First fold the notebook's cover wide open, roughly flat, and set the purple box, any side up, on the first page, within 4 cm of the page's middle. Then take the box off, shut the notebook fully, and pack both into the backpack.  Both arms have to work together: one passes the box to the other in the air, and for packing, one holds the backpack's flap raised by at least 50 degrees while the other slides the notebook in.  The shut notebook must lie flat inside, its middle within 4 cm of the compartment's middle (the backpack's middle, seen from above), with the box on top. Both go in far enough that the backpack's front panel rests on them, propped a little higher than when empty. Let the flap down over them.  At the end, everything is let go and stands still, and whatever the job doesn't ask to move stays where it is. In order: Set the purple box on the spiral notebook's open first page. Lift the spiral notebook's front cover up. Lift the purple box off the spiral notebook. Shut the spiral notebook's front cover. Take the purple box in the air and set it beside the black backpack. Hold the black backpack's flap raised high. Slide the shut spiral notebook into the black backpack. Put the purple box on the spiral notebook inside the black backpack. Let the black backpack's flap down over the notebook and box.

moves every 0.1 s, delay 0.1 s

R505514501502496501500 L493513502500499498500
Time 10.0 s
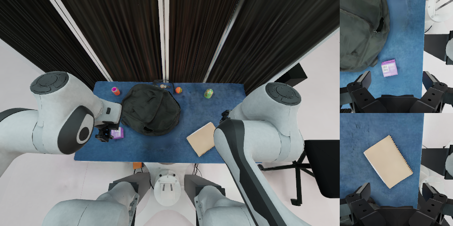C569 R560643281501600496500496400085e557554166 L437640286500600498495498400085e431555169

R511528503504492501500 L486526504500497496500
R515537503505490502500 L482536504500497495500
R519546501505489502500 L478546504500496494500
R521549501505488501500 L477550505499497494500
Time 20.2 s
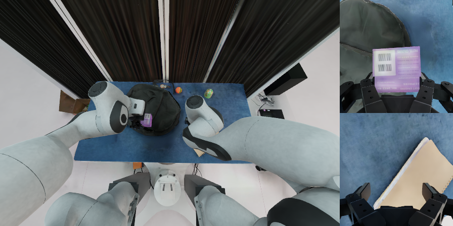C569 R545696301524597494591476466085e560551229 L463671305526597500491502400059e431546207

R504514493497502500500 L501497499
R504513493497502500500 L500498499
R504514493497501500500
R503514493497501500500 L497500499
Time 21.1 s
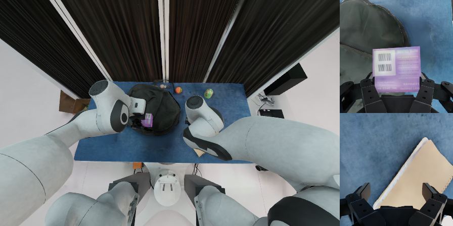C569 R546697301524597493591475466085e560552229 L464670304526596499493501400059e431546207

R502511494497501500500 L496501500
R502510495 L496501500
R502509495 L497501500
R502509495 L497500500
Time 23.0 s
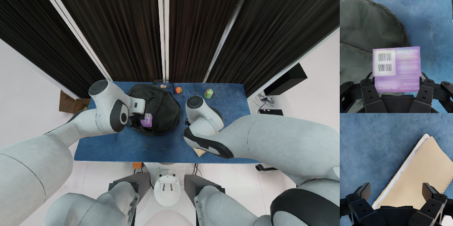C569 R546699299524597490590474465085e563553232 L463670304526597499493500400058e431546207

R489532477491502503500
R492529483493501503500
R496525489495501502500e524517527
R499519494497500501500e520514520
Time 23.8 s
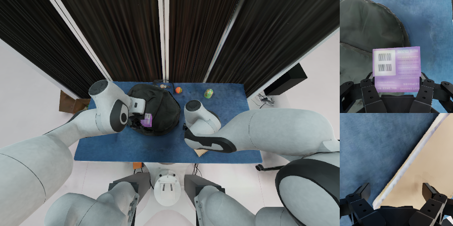C569 R543708293519596481590475465085e570558240 L463670304526597499493500400058e431546207

R506503477495501501500
R506503471494501502500
R506503466493501503500
R507502464492501503500
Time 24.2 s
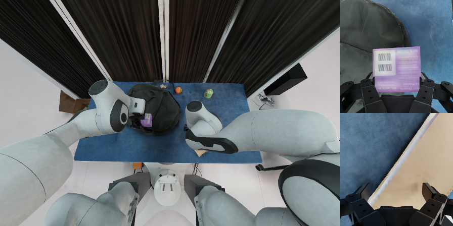C569 R544709290519596479590474465085e572558240 L463670304526597499493500400058e431546207

R508500464492501503500
R511499464492501502500
R514498463492500502500
R516498463493500501500
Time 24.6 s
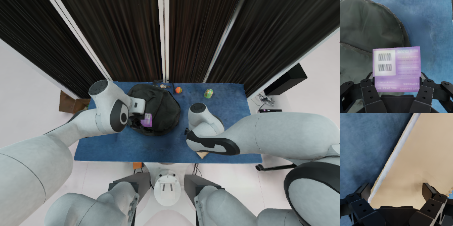C569 R545710283514595472590476465085e573557238 L463670304526597499493500400058e431546207

R518497463493500501500e498490481
R519497463493500501500e498491481
R520498464493501501500
R521499466493501501500
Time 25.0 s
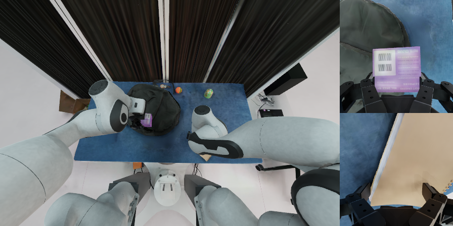C569 R548709276512593466590476465085e574556235 L463670304526597499493500400058e431546207

R520499467493501501500
R517498471494500500500
R513498474495500499500
R507495480498499498500
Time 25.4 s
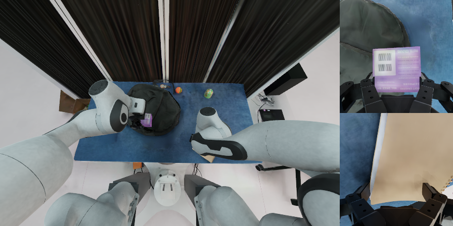C569 R551709270509592461590476465085e575555233 L463670304526597499493500400058e431546207

R502493485
R502486492504497497500
R505481498507496495500
R516480509513494492500e408480452
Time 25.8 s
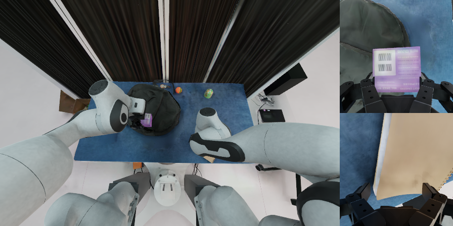C569 R548707270508592462591478464085e571553230 L463670304526597499493500400058e431546207

R528483516516494488500
R534488514515494487500
R534493512513495488500
R528496510510496491500
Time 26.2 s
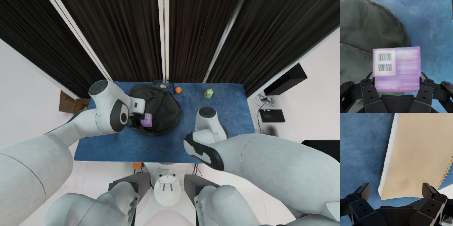C569 R551701277514596475591477465085e553549220 L463670304526597499493500400058e431546207

R520499508508497494500
R515501506506497496500
R514502505505497497500
R515502504504497496500e487502498
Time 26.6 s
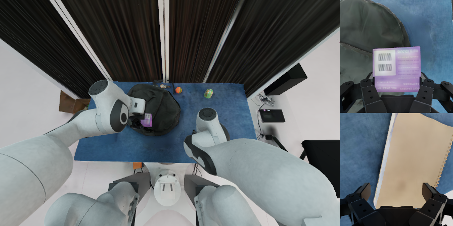C569 R554700282519597485591476465085e546549217 L463670304526597499493500400058e431546207

R516502503504498496500e487502498
R517502503504497495500
R517501503504497495500
R516501501503497495500
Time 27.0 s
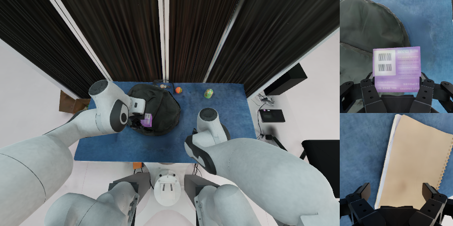C569 R555700285520597488591477465085e546549217 L463670304526597499493500400058e431546207

R515501498502498495500
R513502496502498496500
R513502495501498496500
R512502494501498496500
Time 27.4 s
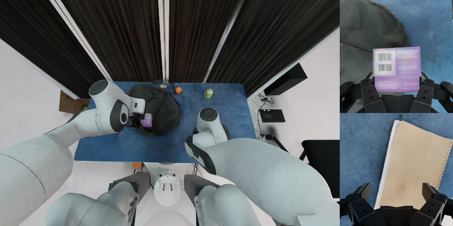C569 R556699286521597490591477465085e545549217 L463670304526597499493500400058e431546207

R512503494501498496500
R512503494501498496500
R512503494501498496500
R512503493500498496500
R513503493500498496500
R511502494501499497500
R509501496501499497500
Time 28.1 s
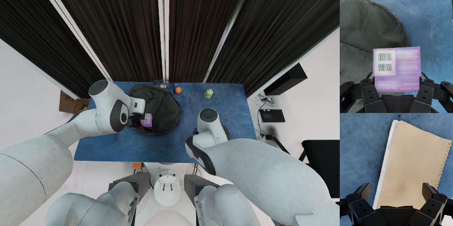C569 R557700285522597490591476465085e545549217 L463670304526597499493500400058e431546207

R508501496
R507501496
R507501496
R506501496
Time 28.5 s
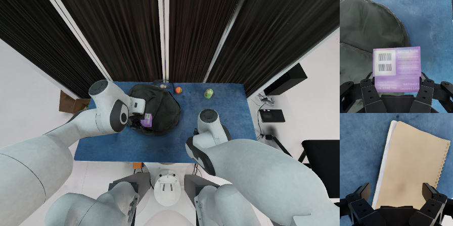C569 R558700285522597490591476465085e544549217 L463670304526597499493500400059e431546207

R506501496
R506501496
R506501496
R506501496
R506501497
R505501498
R503500499
hold
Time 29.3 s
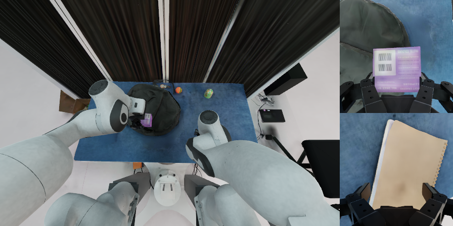C569 R559700284524597491590474466085e543549217 L463670304526597499493500400059e431546207

hold
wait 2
R498504500500508500500
R498508500500516500500
R497512501500521501500
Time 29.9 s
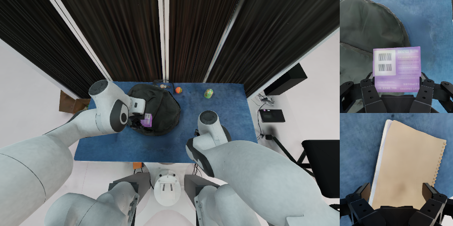C569 R559701283526596490588473461085e542550218 L463670304526597499493500400058e431546207

R496513503500522502500
R495513507500518504500
R494513508501514503500
R496512509501508502500
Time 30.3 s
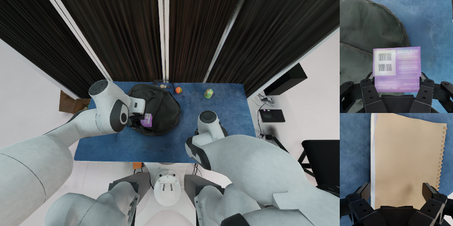C569 R559705282522596485581473448085e541551223 L463670304526597499493500400058e431546207

R498511508501504500500
R499507508
R498503509
R498500509
